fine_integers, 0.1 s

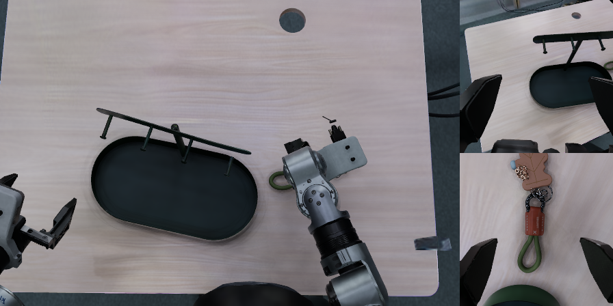R 303 -102 60, 15 -21 -97, -91 -40 -5, 82. L 220 282 288, 76 -30 -57, -35 -94 3, 82. Camera 116 31 1065, 21 1 -98, 4 -100 0
30321,-10172,5984,25237,-16631,3726,8180,22008,28246,28769,25922,-4506,13424,8180

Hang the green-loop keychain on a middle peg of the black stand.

30633,-10267,4432,25157,-16686,3659,6187,22008,28250,28772,25924,-4507,13426,8180
